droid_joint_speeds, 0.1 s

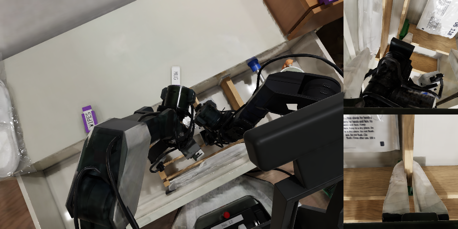R joints 38 145 -80 -14 -25 24, 303 -49 -133, 16 3 -99, 5 -100 -2, 8. L joints -37 121 -86 23 4 -137, 298 48 7, -12 -26 -96, 95 25 -19, 98. Camera 251 119 762, 17 -7 -98, -40 -92 0

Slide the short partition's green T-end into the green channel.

[0.00, 0.00, -0.03, 0.03, -0.01, 0.01, 1.00, 0.00, 0.00, 0.00, 0.00, 0.00, 0.00, 0.00]
